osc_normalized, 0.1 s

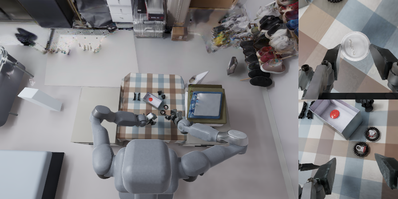R 416 -181 192, 50 31 -81, 26 -94 -20, 61. L 373 -62 82, 21 -41 -89, -83 -55 6, 43. Camera 63 1 1528, 34 0 -94, 3 -100 1

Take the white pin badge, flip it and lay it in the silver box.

[-0.027, 0.050, 0.024, 0.111, 0.036, 0.004, -0.41, 0.007, 0.032, 0.068, -0.100, -0.042, -0.035, 0.30]
